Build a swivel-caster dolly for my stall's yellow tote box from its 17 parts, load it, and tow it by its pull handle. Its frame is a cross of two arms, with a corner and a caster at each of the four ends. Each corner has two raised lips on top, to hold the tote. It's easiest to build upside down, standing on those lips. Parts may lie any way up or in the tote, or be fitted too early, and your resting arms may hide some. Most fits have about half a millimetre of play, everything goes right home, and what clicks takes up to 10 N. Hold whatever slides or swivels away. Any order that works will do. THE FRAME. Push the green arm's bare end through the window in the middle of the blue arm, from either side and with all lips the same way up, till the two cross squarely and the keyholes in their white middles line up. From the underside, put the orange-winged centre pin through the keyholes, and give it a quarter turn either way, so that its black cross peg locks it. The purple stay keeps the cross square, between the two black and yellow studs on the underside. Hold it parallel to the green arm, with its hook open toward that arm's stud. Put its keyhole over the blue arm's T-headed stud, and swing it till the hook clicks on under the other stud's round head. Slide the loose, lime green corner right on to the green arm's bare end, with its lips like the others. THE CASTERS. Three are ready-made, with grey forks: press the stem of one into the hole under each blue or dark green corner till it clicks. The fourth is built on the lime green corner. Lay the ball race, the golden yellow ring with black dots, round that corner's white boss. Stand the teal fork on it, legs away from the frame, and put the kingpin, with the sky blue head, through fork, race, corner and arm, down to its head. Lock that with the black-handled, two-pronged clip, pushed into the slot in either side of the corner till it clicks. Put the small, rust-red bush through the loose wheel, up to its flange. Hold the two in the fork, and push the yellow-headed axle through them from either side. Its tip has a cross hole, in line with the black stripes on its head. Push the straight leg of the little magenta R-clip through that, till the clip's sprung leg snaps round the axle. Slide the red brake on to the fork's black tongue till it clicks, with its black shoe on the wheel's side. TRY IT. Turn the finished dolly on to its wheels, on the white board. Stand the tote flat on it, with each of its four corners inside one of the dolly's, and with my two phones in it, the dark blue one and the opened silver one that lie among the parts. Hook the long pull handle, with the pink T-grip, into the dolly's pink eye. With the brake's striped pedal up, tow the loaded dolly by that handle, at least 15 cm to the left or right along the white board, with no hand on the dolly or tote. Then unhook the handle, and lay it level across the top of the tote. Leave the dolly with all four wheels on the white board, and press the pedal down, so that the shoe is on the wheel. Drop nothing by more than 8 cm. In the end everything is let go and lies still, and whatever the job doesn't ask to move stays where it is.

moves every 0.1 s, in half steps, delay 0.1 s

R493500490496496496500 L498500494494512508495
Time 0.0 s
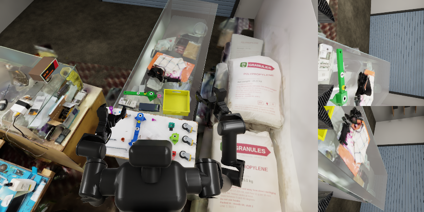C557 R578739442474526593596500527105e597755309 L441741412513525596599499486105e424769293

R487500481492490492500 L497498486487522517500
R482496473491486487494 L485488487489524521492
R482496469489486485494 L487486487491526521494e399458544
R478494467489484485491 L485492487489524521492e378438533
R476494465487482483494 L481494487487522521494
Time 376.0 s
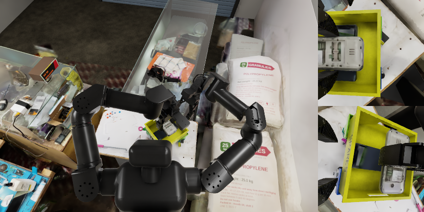C557 R535743389460582459428500570066e608687344 L515731369501600500419501441064e434659355

L504498498
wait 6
L500518500
L500534500
L498536498
L498530500
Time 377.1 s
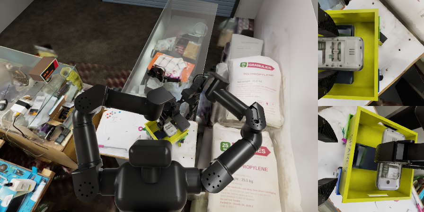C557 R535744389460582459428500570066e607687344 L516734368502600500419502441064e434661356

L498524500
L498522500
L498514500e498516508
L498514500e496516508
L500514498
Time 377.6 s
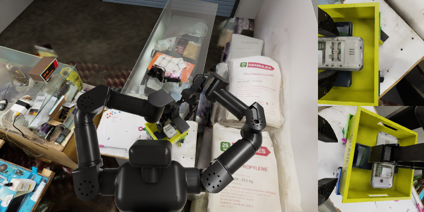C557 R535744389460582459428500570066e607687344 L516740368501600500419501441064e435664357

L498514500
L498516500
L498512500
L498506500
L498504500
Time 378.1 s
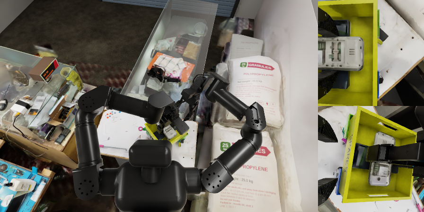C557 R535744389460582459428500570066e607687344 L516742368501600500419501441064e435665358

L498504500
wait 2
L500504500
L500508500
L498510500
L498512500
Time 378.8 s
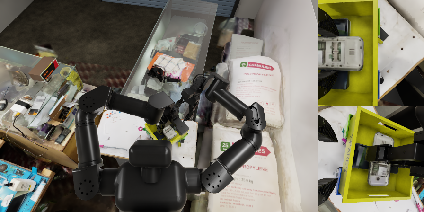C557 R535744389460582459428500570066e607687344 L516743368501600500419501441064e435666358

L500512500
L500500500
L500500500
L500500500
hold
L500500500500500500514
L500500500500500500510
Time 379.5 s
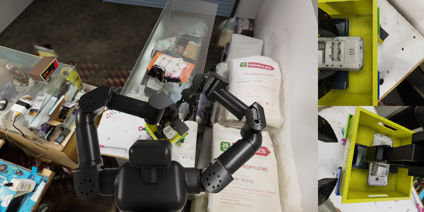C557 R535744389460582459428500570066e607687344 L516744368501600501419501441064e435666359

L500500500500500500508
hold
hold
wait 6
R502498500 L500470500
R504496500 L500440500
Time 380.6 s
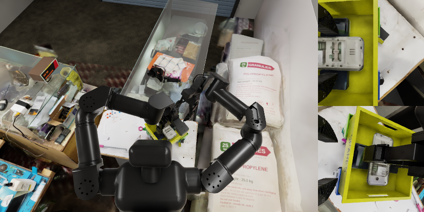C557 R535744389460582459428500570066e608687344 L515742368500600500419500442073e434665358

R504496500 L504436502
R510490501500498500492 L486440501502496498496
R514484501500498500492 L466440496500492498500
R510486503500500502494 L472454496500492498500
R508486502502500502490e500480496 L460474494502490498490
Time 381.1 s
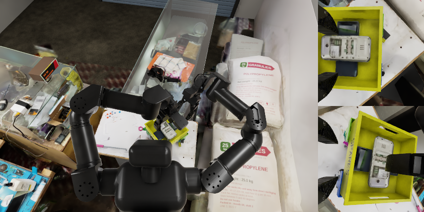C557 R537743389461582458428501569060e608687343 L512729368501600500421501439070e430660355

R512484503500500500491e500478496 L438484490500486498491
R516484505500500498493 L430484490500484498493e431506484
R508490502 L456492493500490498500e456508491
R508488500500500500491 L456496491500492498490
R512486501500500500492 L439496488500486498491
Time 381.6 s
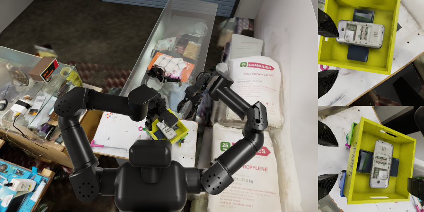C557 R540740389461582458427501569049e608684342 L497725366503600500429502430059e416659350

R514484503500500500494 L430492490500484498493
R508488500e500482496 L456494491500492498500
R506488502502500502493e500480494 L454500491500490498495
R510488503502500500494 L439504488500486498495
R510486503500502500495 L430506490500484498500
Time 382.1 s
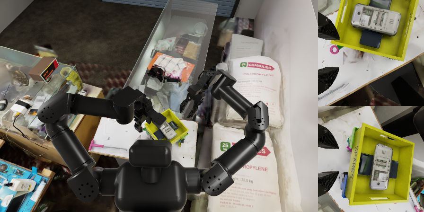C557 R543737390461582458427500569039e608682342 L482725363505600500438503422050e403661344

R508490500 L456504493500490500500
R506494500 L454510493498490500491
R504494500 L438518490498486498491
R504494500e496482498 L429520488500482498493
R504494500e496480498 L456514491500490500500
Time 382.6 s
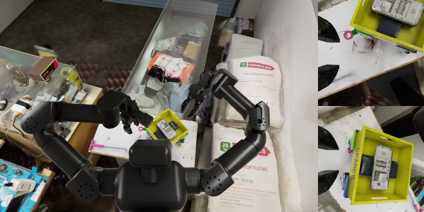C557 R544736390460581458428500569038e608681341 L468728361506600500448503415041e390665336

R504496500 L458518494500490500490
L442526493498486500491
L434532490498484498493
L458522492500492498500
L460524492500492500500
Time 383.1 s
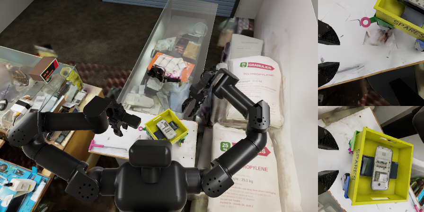C557 R545735390460582458428500569038e608679341 L456733359507600500457503410032e379672326

Re494484502 L448532491498488500500
Re492482502 L439540488498486500500
L460526492498492500500
L465530490498492498500
L452538491500488498500
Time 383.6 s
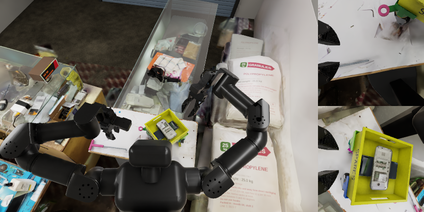C557 R544735390460582458428500569038e607677341 L444741358508600501465503406032e371681315

L445546485496486498500
L465532490496492500500
Re492484502 L467532490496492500500
Re492482502 L455542489498490500500
L451548485498488498500
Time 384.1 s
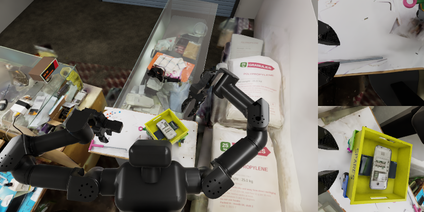C557 R544735390460582458428500569038e607675341 L432750357509600500475503403032e367691304

L467534488498492498500
L475528490496494498500
L472526494498494500500
L472524494498492500500
Re492484502 L480520493
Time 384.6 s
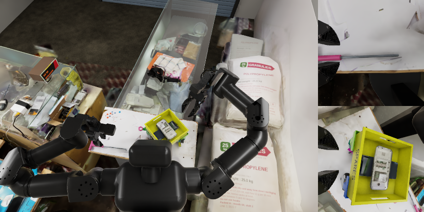C557 R545735390460582458428500569038e607674341 L424758355510600500481502402032e365699293

Re492484502 L484516495498496500500
L486514497
L486512497500496500500
L486512497
L488510497
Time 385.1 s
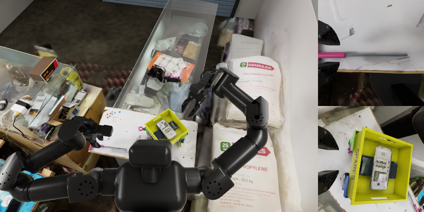C557 R544735390460582458428500569038e606673341 L421761354510600500483501401032e365701289

L488510497498496500500
Re492486502 L492508498
Re492486502 L496504500
hold
hold
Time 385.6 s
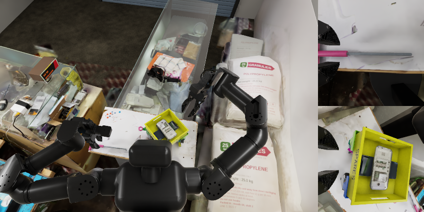C557 R544735390460582458428500569038e605671341 L419762354510600499485500401032e365702287

hold
hold
L500516500
L502528498
L502528494
L502522496
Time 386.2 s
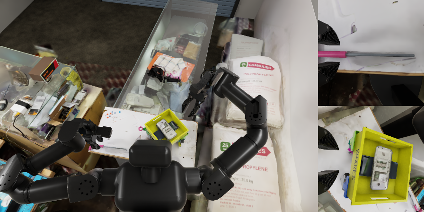C557 R545735390460582458428500569038e605671341 L419766354510600499485501401032e365702287

L502518498
L502516498
L500514498
L500514498
L502510500
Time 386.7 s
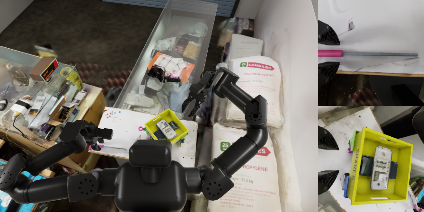C557 R544735390460582458428500569038e605671341 L420770354510600499485501401032e365703287

L502508500
L500508500
L500506498498500498468
L500502498500500498468
L500500500500500500478
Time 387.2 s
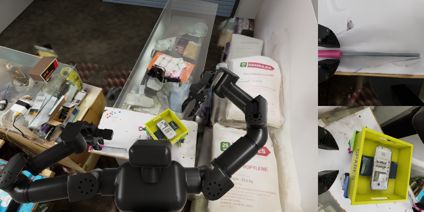C557 R544735390460582458428500569038e605671341 L420772354511599499485500401014e365703288

L502498500500500500486
L502500498500500500486
L500500498500500500486
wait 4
L504474504
L506448506
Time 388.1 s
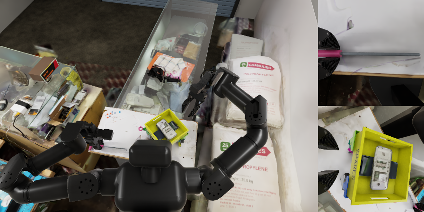C557 R544735390460582458428500569038e605671341 L420770353511599498486499401014e365701290

L520430531
L535424548504500502490
L541426559504502504490
L542430561
L540444561504500504490
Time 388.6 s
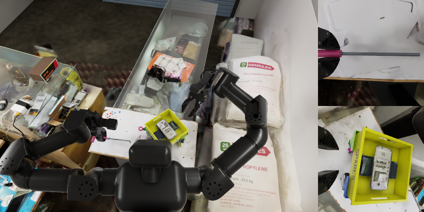C557 R544735390460582458428500569038e605671341 L429753363509600497484499401014e367691305

L537458556
L533468544
L518480527
L517490523
L519494525502498502490
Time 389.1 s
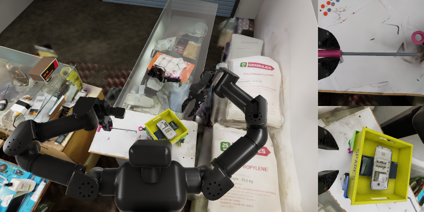C557 R544735390460582458428500569038e605671341 L436746372508600499485500401014e372682319

L519494523
L515494519e513500525
L511496517e511502521
L511498515
L511496513
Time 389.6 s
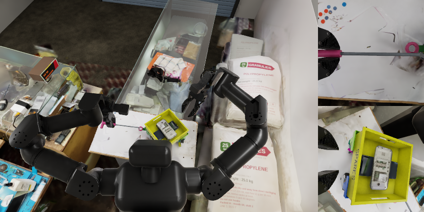C557 R544735390460582458428500569038e605671341 L439746377506600500485501401014e376680325

L509496513
L509496513
L508496508
L504498504
hold
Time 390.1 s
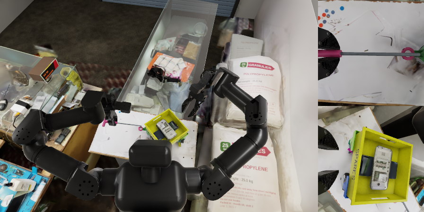C557 R544735390460582458428500569038e605671341 L441745379506600500485501401014e377679328

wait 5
L500502502
L498506502
L498508500498502502490
L498510500
L498512500
L498514500
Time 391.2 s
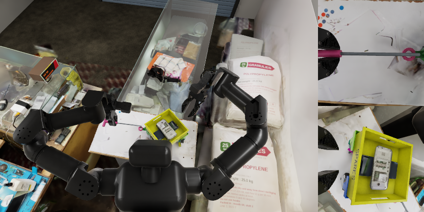C557 R544735390460582458428500569038e605671341 L441747379506600499485500401014e378680328

L498514500
L498514498
L498516498
L498516500
L498512498
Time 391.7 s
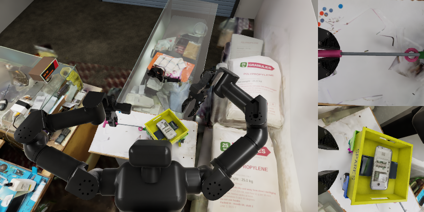C557 R544735390460582458428500569038e605671341 L441750379506600499485500401014e377681329

L498512498
L496516500
L496516498
L498508498
hold
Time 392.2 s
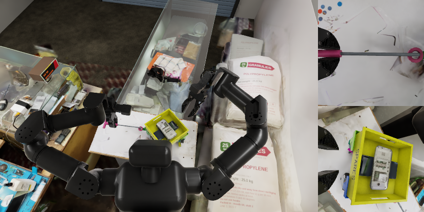C557 R544735390460582458428500569038e605671341 L441752379506600499485500401014e377682328

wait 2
L490502501
L478502503
L464500506
L453498509
L443500511
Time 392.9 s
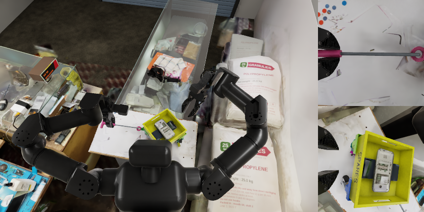C557 R544735390460582458428500569038e605671341 L434753380506600499484500401014e374684323

L437500510
L435500512
L435500512
L435500512
L435500512
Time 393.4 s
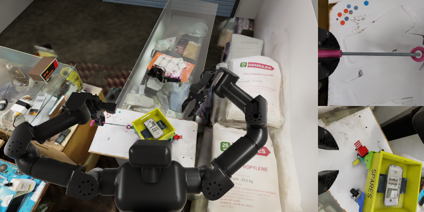C557 R544735390460582458428500569038e605671341 L418753383506600499484500401014e369688314

L435500512
L437500510
L460500506
L468500506
L465498508
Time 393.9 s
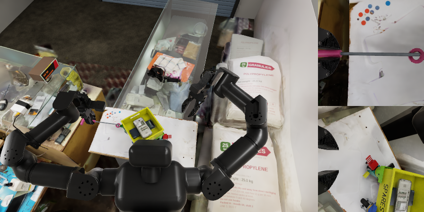C557 R544735390460582458428500569038e605671341 L406753385506600499484500401014e367691308

L463498508
L474500504
L478500503
L480500503
L482500503
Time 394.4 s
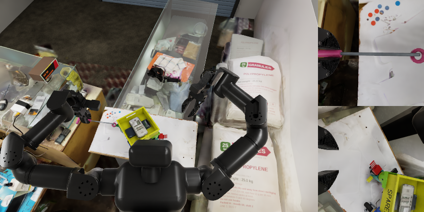C557 R544735390460582458428500569038e605671341 L399753386506600499484500401014e367692307

L490500501
L490500501
L486500503
L482500503
L484500501
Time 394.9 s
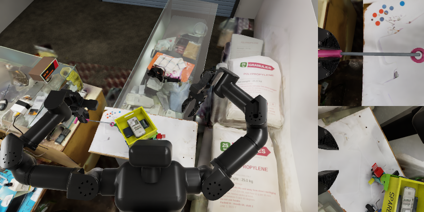C557 R544735390460582458428500569038e605671341 L396753387506600499484500401014e367692306

L492500502
hold
hold
hold
hold
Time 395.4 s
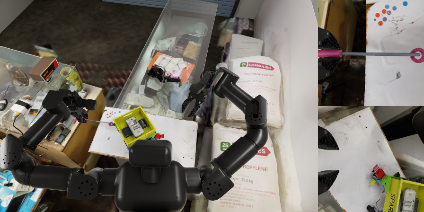C557 R544735390460582458428500569038e605671341 L395753387506600499485500401014e367692306

hold
L504500504502504500490
L506500508502508500490
L507500510500510500490
L507500510500510500490
L508496506500506500490
L506490504500504498490
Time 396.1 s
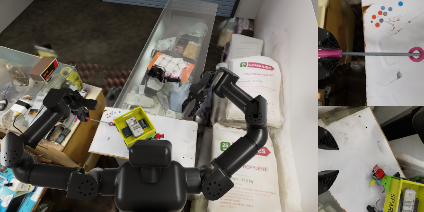C557 R544735390460582458428500569038e605671341 L397752389505600500477501403014e367691308

L504480502
L504474500
L502468502
L498464502
L486454507
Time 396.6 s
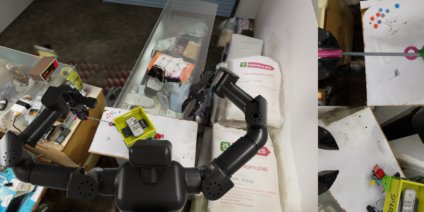C557 R544735390460582458428500569038e605671341 L397746389506600499476501403014e367690308

L477446509
L486464507
L498486504
hold
hold
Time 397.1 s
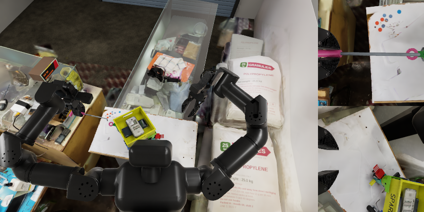C557 R544735390460582458428500569038e606671340 L394740390506600500476501403014e368688309

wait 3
R490506493502506500495 L514472499500504502490
R479512487502514498495 L528446496502508502490
R479512481502516498500 L532438500504510500490
R479512479502516498493 L540448496502512500490
R477514477502518500493 L552454495502516502490
R475514474502518500495 L554458495502518502490
